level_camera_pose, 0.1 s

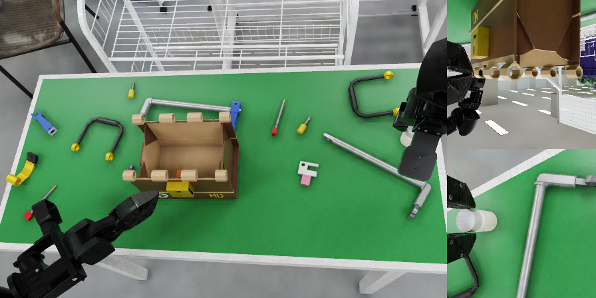R 261 812 389, 10 97 23, -92 0 40, 31. L -249 717 243, 82 0 57, 1 -100 -2, 0. Camera 915, -15 90 41, 99 16 0
R565703347510597523408500540031 L438679311582500557501400498000

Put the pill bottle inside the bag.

R565702348510597523408500540000
